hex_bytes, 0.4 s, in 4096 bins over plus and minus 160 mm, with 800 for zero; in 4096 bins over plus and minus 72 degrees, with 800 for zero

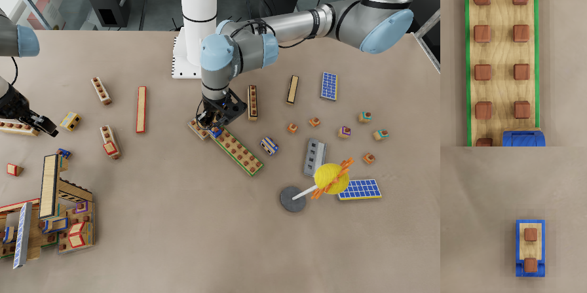R -503 565 314, 0 100 0, -94 0 35, 53. L 9 621 392, 0 100 -1, -73 -1 -68, 43. Camera 697, 5 90 43, 100 -5 0

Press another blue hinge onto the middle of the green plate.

8008008008008008006797FF7FD7FF800800800842
